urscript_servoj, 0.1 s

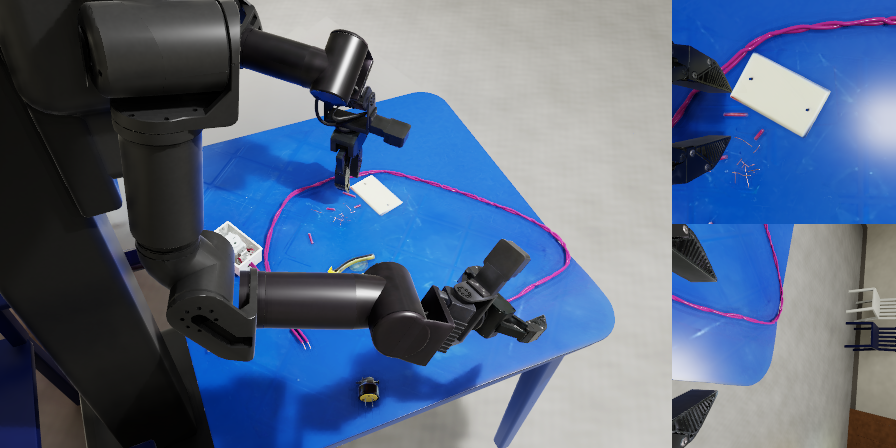R joints 5 -8 -17 -90 8 21 36, 484 -341 159, 79 22 -58, 26 -97 -1, 103. L joints -24 12 -47 -80 -11 83 -32, 355 127 49, 0 0 -100, -72 -69 0, 47. Camera -17 -745 1040, 23 59 -77, 93 -36 0
servoj([0.0907, -0.1399, -0.3029, -1.5631, 0.1390, 0.3600, 0.6250]) # right
rq_move(0) # right
servoj([-0.4193, 0.2084, -0.8222, -1.4011, -0.1997, 1.4533, -0.5601]) # left
rq_move(139) # left

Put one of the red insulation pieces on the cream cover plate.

servoj([-0.4109, 0.1862, -0.8031, -1.3438, -0.1990, 1.4080, -0.5348]) # left
rq_move(220) # left
